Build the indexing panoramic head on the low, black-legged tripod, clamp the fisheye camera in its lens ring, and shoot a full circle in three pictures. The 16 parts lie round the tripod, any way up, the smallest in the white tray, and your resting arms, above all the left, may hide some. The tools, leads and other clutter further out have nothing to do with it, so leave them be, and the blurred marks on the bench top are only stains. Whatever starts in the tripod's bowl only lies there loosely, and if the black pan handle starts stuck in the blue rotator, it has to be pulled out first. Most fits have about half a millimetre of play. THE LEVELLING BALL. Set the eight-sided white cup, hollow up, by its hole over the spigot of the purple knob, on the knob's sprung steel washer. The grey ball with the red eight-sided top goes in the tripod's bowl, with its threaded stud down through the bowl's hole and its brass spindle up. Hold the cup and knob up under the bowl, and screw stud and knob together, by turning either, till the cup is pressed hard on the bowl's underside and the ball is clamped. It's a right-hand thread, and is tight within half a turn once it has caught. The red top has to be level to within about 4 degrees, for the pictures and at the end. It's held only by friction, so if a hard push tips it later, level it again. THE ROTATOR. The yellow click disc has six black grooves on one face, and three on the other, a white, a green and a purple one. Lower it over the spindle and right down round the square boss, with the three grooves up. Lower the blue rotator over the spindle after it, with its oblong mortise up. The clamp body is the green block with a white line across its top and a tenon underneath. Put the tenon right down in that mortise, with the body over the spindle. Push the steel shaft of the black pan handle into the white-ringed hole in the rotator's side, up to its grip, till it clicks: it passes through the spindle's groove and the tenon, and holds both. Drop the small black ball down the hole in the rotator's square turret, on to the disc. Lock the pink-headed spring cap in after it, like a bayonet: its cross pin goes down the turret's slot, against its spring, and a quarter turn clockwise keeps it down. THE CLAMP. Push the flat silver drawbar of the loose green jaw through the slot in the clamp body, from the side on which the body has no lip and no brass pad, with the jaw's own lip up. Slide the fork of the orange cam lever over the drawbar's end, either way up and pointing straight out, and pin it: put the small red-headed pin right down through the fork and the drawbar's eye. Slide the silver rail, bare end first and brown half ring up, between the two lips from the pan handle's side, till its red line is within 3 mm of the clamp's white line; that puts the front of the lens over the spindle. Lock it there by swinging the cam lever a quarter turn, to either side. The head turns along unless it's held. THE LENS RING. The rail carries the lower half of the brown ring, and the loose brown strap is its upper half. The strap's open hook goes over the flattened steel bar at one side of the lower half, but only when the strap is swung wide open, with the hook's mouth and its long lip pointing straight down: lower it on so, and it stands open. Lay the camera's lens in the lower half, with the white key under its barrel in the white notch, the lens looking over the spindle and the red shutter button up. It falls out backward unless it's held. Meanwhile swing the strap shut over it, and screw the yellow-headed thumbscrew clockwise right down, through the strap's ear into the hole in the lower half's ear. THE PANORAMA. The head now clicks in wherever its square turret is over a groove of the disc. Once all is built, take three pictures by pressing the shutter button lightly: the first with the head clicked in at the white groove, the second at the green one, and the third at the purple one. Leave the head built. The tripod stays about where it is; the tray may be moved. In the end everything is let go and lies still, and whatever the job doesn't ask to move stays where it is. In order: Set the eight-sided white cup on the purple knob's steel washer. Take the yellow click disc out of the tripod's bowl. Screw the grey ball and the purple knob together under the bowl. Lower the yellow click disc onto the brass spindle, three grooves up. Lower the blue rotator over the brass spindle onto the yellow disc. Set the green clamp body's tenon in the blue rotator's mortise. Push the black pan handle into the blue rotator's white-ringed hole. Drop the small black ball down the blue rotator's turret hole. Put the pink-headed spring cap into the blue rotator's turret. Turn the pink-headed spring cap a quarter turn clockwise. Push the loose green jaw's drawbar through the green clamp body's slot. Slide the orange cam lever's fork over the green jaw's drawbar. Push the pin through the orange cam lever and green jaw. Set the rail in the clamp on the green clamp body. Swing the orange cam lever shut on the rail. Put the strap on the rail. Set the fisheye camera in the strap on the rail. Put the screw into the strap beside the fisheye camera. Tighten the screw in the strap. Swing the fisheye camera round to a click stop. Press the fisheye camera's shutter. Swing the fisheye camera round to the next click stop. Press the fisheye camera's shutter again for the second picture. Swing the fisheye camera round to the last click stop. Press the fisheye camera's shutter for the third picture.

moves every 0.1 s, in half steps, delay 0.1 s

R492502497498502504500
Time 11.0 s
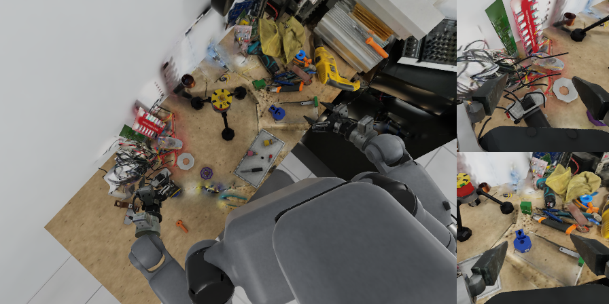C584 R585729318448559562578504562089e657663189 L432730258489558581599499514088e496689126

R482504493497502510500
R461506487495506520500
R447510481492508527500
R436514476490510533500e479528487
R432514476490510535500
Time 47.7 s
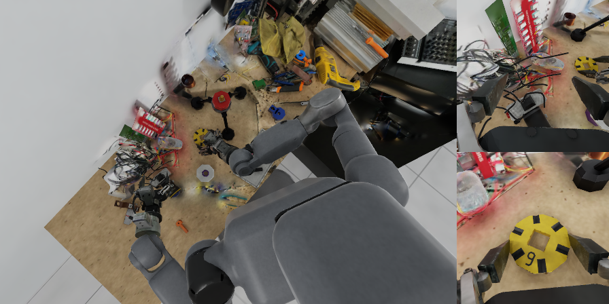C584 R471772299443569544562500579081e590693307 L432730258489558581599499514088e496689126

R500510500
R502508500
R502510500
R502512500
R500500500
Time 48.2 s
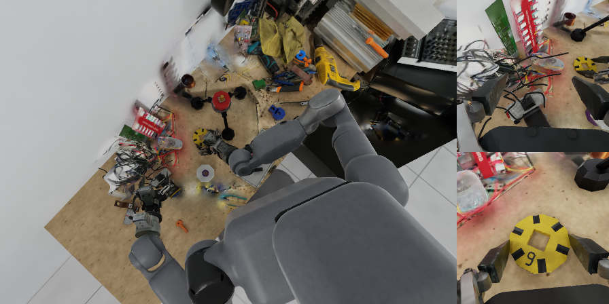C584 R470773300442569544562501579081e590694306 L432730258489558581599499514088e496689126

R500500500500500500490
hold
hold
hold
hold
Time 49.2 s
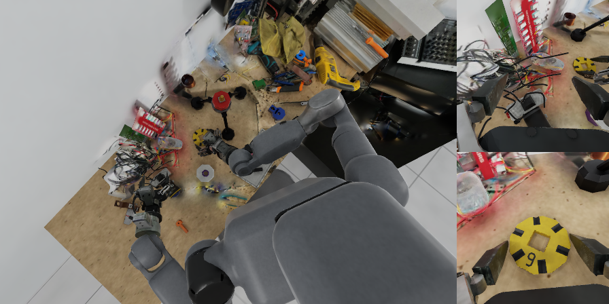C584 R470773300442568545561501579088e590694306 L432730258489558581599499514088e495689126

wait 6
R506496496
R511490491
R521474485 Le479476483
R529464480 Le473470480
R523444484500500502500 L508504505496504502500
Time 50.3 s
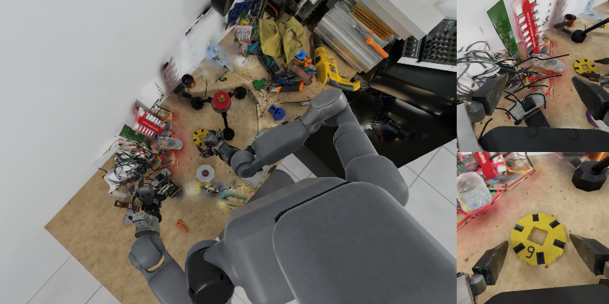C584 R474769297442569544562501579088e593693307 L432730258489558581599499514088e492687125

R518430493500502504500 L513502517496508504500
R506448502e524500498 L511498515496506504500e463488492
R499448508500502506500e524502494 L514496525494510506500e443486494
R499440514500504506500 L524498534493516509500
R495428516501502508500 L525496540493518511500
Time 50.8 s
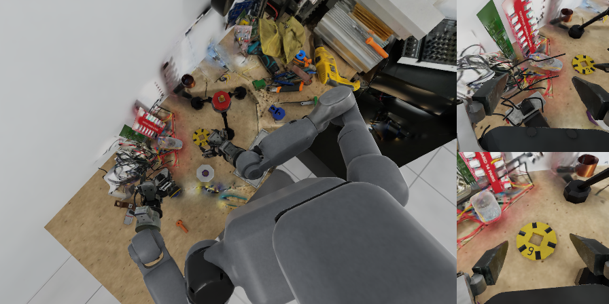C584 R476755297441567545563503578088e598691308 L435730264493562578600505506088e480684124

R493424518501502508500 L525494544491518511500
R493422522503504508500e516494501 L527492548491518513500e393488521
R491420521503504510500e514500497 L530490552493520513500e386480528
R495424520501504510500 L533496548491522511500
R497424520501504510500 L529496548491520513500
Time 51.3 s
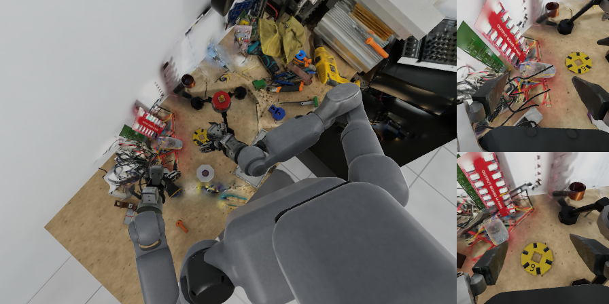C584 R475739300438563547564506577088e601689309 L441729273498567574599514491088e458681130

R498420524503504510500 L527494548491520513500e332404559
R500422526503504512500e518498497 L531498544487522513500e333386577
R504422528503506514500e526502492 L529502540487522515500
R508432524499506514500 L525500538489520515500
R524438524501508518500 L529498544489522515500e400410619
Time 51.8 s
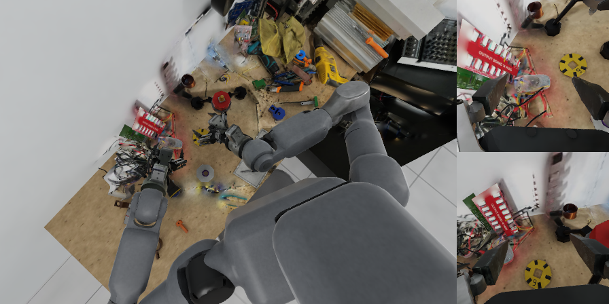C584 R475721306434556550566511575088e605687309 L448728285502574568593523472088e424663147

R538440530504510524500 L532496552487526517500e416420624
R531466518501506516500 L516496537491518515500e444436594
R545494509499506514500e568510467 L517496541493522514500e454446593
R532502504501506510500e548514471 L504496532489514517500e458432591
R552518501499508510500 L509494542483520521500e449384642
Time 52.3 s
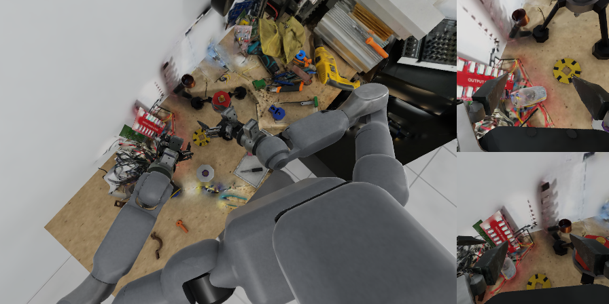C584 R482711311429545555568520571088e619685306 L456728293507577564587526458088e410652167

R544508501501506512500 L505494542483520523500e454370651
R562530496499504510500 L503494546480526529500e460346675
R564530492499504512500 L495492550476530538500e469318694
R574542491499506510500e584488444 L481492549475530544500e483300702
R571538487499506510500e578486443 L467490548475532550500e501284698
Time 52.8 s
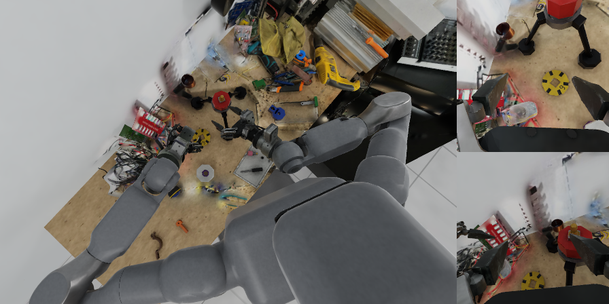C584 R497715311426533559567528568088e637682296 L470727301516579558580524445088e406642189

R577540485497506508500 L451488545475530552500e520282687
R575534485499506508500 L443486544479528551500e539300662
R575532483499506508500 L455482545483526543500e553334635
R575532481499506508500 L487482545488522529500
R563530486498504506500 L512496527491516513500
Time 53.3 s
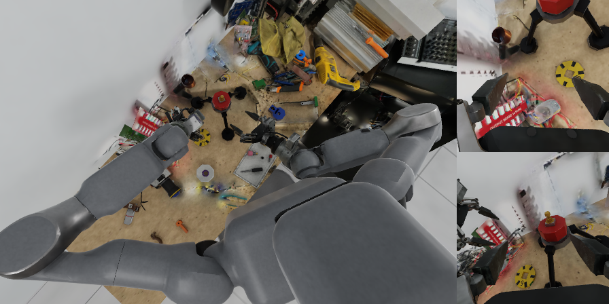C584 R512720308426526562567535565088e651677286 L468726310504590544558534425088e410613220

R547526489498502504500e534478468 L522494533491518515500
R538518493500502504500e528484470 L531490540487524517500e576426593
R526512498 L537488540485528519500e593418596
R512508499 L529488538487528521500
L530490532487528521500
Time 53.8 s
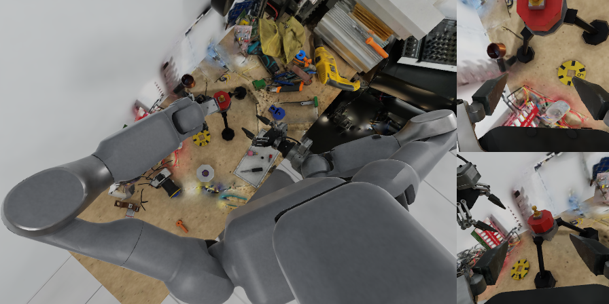C584 R522724306426524563567538564088e658672280 L477724317499595531533530410088e429597242

L536492530487528519500e605446567
L538488532487528519500e614446563
L530488530487526521500
L532488532487526521500
Re505506488 L538490528487528519500
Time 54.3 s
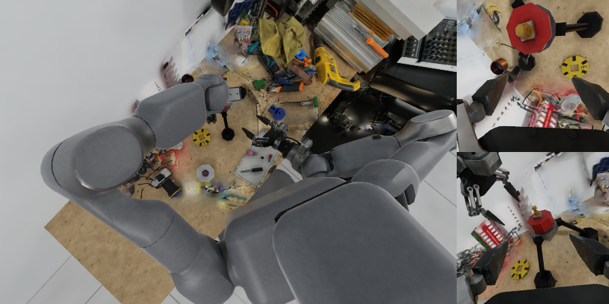C584 R522724306426523563567538564088e658672280 L486723322490597520507521403088e450588256

Re505506486 L540488525487528519500
L540488523487528519500
L540488521487528517500e505548540
L541494515489522513500
L539498509490516507500
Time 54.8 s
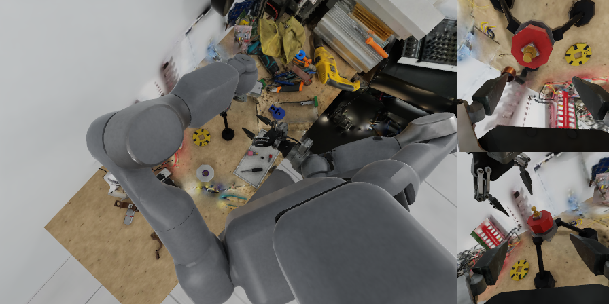C584 R522724306427523564567538564088e659672278 L495720327476596512477506403088e463593267

L533498508492512507500
L524498506494510506500
L524500504494510502500
Re503506488 L518500503494508502500
Re505506488 L516500505496508504500
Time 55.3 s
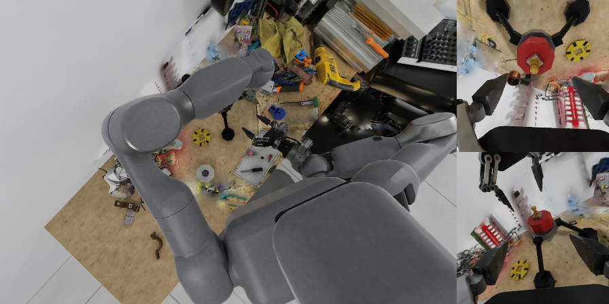C584 R522724306426523564567538564088e659672278 L499720328471595509468500405088e461603272

L514502501
L514502499496504500500
L510498501496506502500
L512500503496504502500
L510500501e497524508
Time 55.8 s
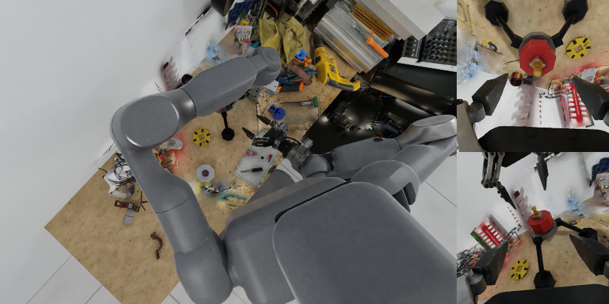C584 R522724306427523564567538564088e660673277 L501719329468595508464496407088e459610275

L508502499
hold
hold
hold
L498508500
L494516502
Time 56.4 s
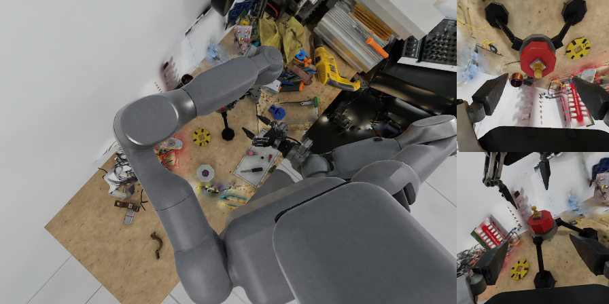C584 R522724306426523564567538564088e660673277 L502720329468595508463495407088e459613276

L488532505500502498500
L482542505
L480548503e494518502
L482550503e498520504
L482546501
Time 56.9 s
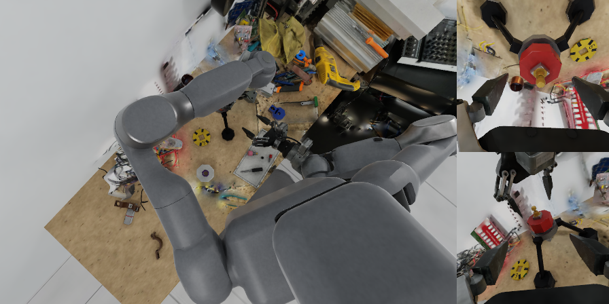C584 R522724306426523564567538564088e660673277 L500728330470595508463496407088e458617276

L486540501
L488532503
L492520503
L492516501
L492516503
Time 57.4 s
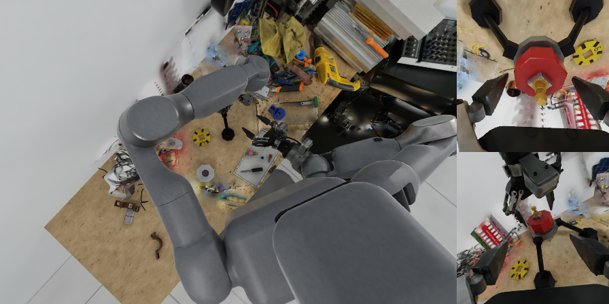C584 R522724306426523564567538564088e660673277 L497735330469595508463496407088e457622277

L492516501
L492514503
L492514503e490520499
L494512502e490520499
L500510498
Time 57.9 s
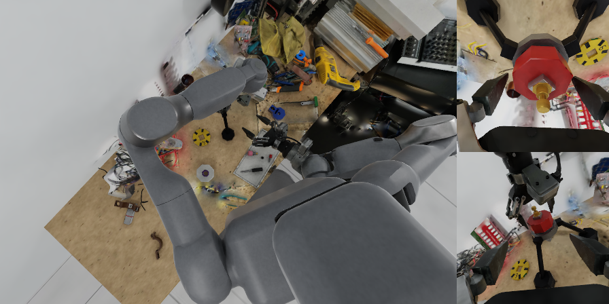C584 R522724306426523564567538564088e660673277 L496739331469595508462496407088e456624277

L498508500
L498506500
L498504502
hold
hold
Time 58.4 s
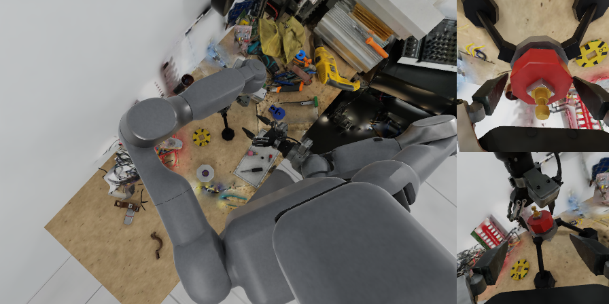C584 R522724306426523564567538564088e660673277 L495740331469595508463496407088e456626278

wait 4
L500500500500500500460
L500500500500500500460
L500500500500500500460
L500500500500500500460
L500500500500500500460
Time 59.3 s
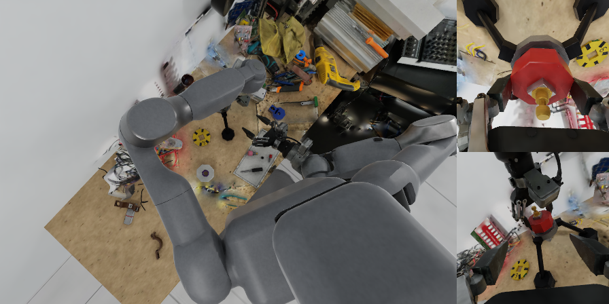C584 R522724306426523564567538564088e660673277 L495740331469595508463496407070e455626277

L500500500500500500460
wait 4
L500494500
L500490500500500496490
L500480500502500494490
L500470500501500492490
L504464502501500492490
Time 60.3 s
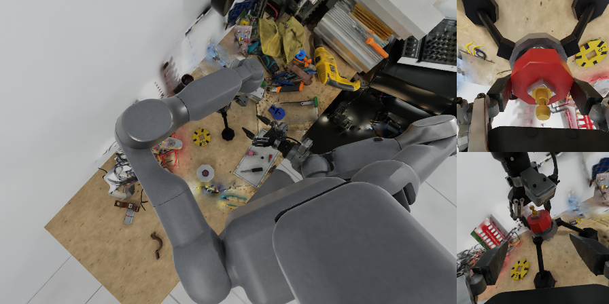C584 R522724306426523564567538564088e660673277 L495738330472596508462497407070e453625276

L504464504501500492490
L504472502
L504478502
L504486500
L502490502
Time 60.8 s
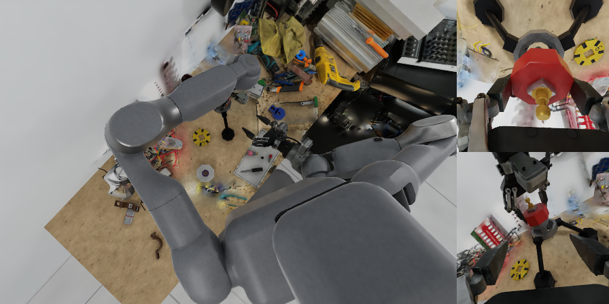C584 R522724306426523564567538564088e660673277 L495733331475597508462498407070e450622274

L502492500
L502494500
L502494500
L502494502
L502494502
L502494500
R496506494500496498491 L502494500
R491512487502492498491 L502494502
R482526475508482495492 L502494502
R476538464510474493500 L502494502
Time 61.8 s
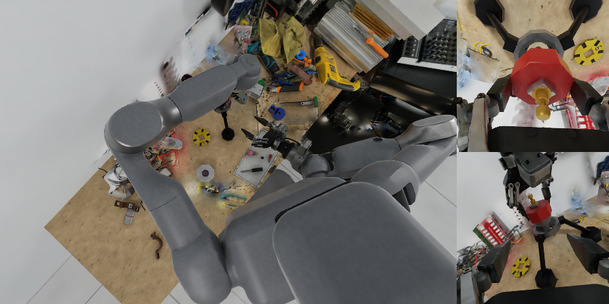C584 R519726303422523559563536569079e659673277 L495733331475597508462498407070e450622274

R473546458509470491500 L502494502
R469546454512468493500 L502494502
R482530473508480495500e500510494 L502494502
R484534475508480495500e499510492 L500496500
R475538462510472493500
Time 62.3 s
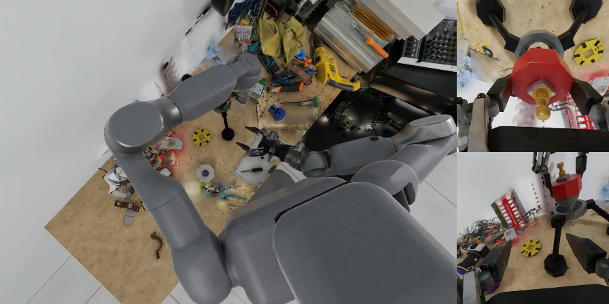C584 R513734293412523542547527584079e658674278 L495732331476597508462499407070e450622274

R484532477506482494500
R480528477508480495500
R471536460510470495500
R482530475508482495500
R482530475508482495500
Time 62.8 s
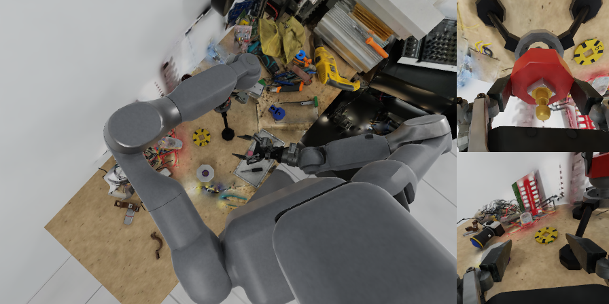C584 R508742284406525524529519594079e656677279 L495732331476597508462499407070e450622274

R473538460510472495500
R480528475508480495500
R480530477508480495500
R473536460510472495500
R480528475508482495500e484522501
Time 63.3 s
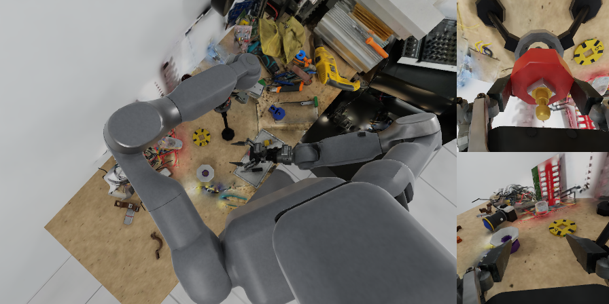C584 R502750276404528506509511599079e652681281 L495732331476597508462499407070e450622274

R478528475508480495500e482524501
R473536462510472495500
R478526477508482497500
R481524483506484498500
R480528473508480495500
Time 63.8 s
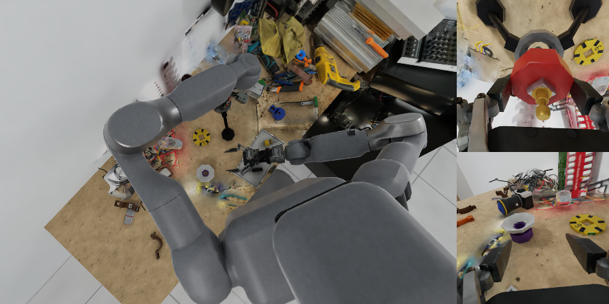C584 R497757268406531490491505599079e647687283 L495732331476597508462499407070e450622274

R478528475508480495500
R487514485504488498500
R487512491504492498500
R487514489504492498500
R485512487502492500500
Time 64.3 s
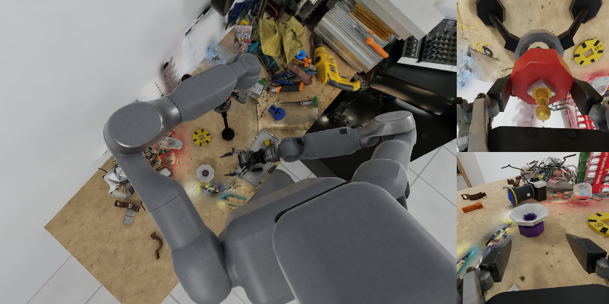C584 R493763263408535480478501598079e641691285 L495732331476597508462499407070e450622274

R489510491502494500500
R489508493
R491506493502496498500
R492506495
R490504497
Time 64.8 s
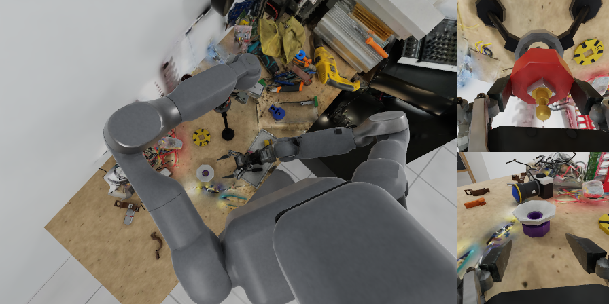C584 R490765261410536476474499597079e638693286 L495732331476597508462499407070e450622274

R490506497
R494504498
hold
hold
hold
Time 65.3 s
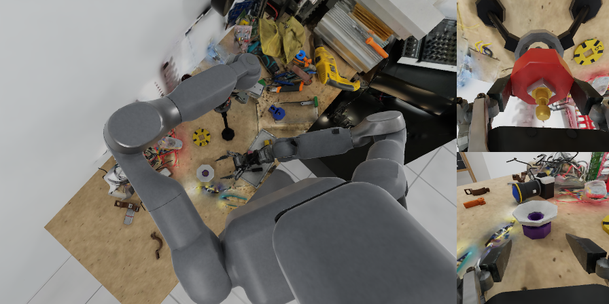C584 R489765260410536476474500596079e636695286 L495732331476597508462499407070e450622274

R494502498500498500500
R486504497
R471508492498498502500
R463512490
R461512489
R467512490
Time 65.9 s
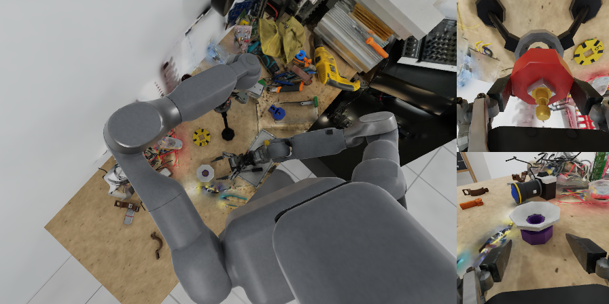C584 R482768258410535474473500596079e631698287 L495732331476597508462499407070e450622274

R473510492
R484506495
R486504497
R488506497
R486504497
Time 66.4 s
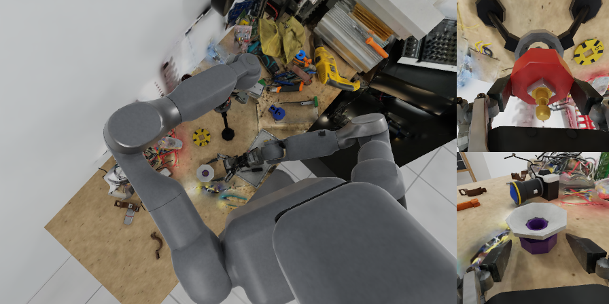C584 R478769257410535474473500596079e627701286 L495732331476597508462499407070e450622274

R488504497
R488504497e493512490
R490504497e493512488
R490504497
R494502498
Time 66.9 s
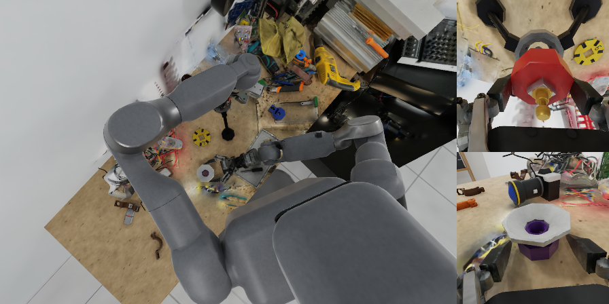C584 R475770256410535474473500596079e625703285 L495732331476597508462499407070e450622274

hold
hold
hold
R502500498498500500460
R502500498498500500460
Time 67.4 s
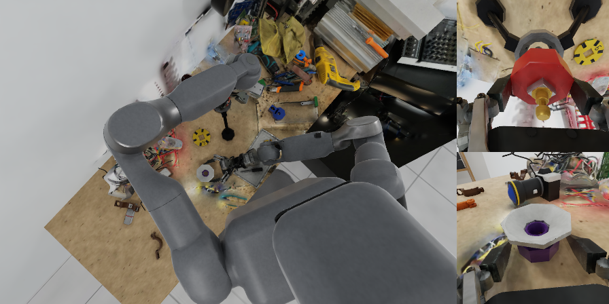C584 R475771256410535474473500596074e624704285 L495732331476597508462499407070e450622274

R500500500500500500460
R500500502500500500460
R500500502500500500460
R500500502500500500460
hold
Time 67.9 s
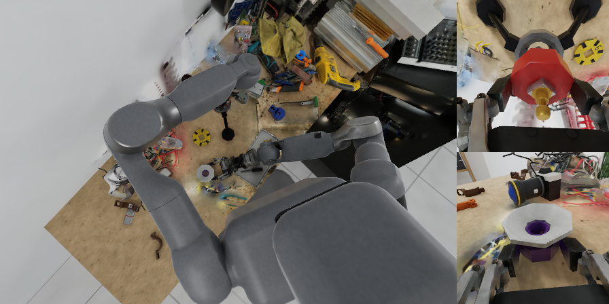C584 R475771256410535474472501596054e625703285 L495732331476597508462499407070e450622274

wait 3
R504492502
R508484503
R527464512500504502490
R541448519500508502490
R566442526500512502490
R580438527500512502490
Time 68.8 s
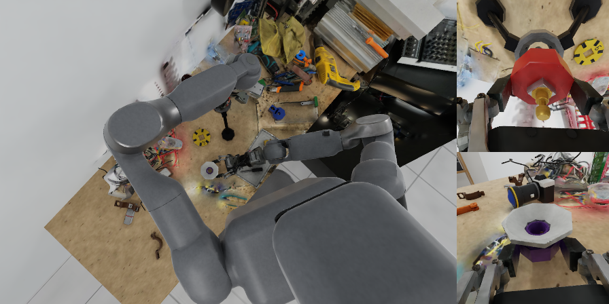C584 R483763260409535479477500597054e634697285 L495732331476597508462499407070e450622274

R576446527500512500490
R564454526500510500490e569450475
R556460522498510502490e558456474
R558464528498512502490
R558468532500512500490
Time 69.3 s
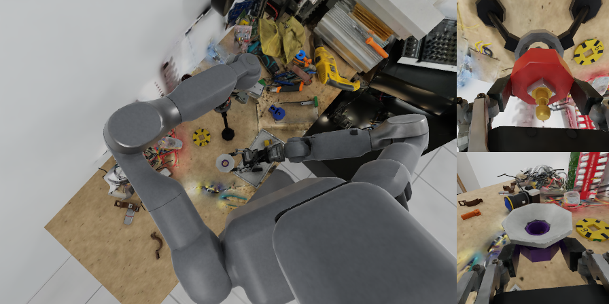C584 R500753268407535488487501599054e650684281 L495732331476597508462499407070e450622274

R556470534500512500490
R553474539500512500490
R553478545500512500490
R547482547500512500490
R542492553500514500490e525468482
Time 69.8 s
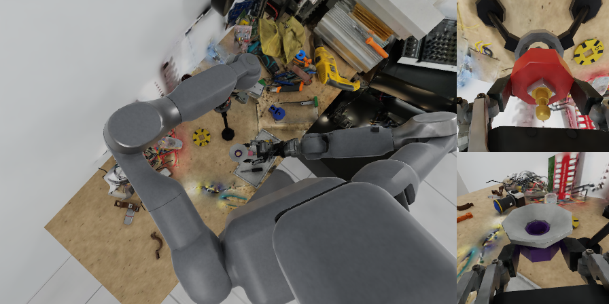C584 R512748277407535496496501600054e659672279 L495732331476597508462499407070e450622274

R536498560500516500490e519478483
R532502560500514500490
R524510565500514500490
R517516569500514500490
R512518567500514500490
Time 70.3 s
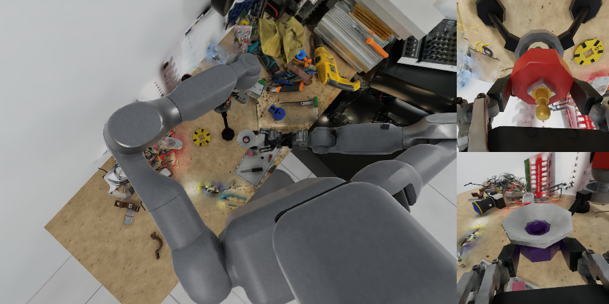C584 R520750294407536509510502599054e662668277 L495732331476597508462499407070e450622274

R501516568502514502490
R495520571502512502490
R493520569500512502490
R491522569502512500490
R488522563502510500490
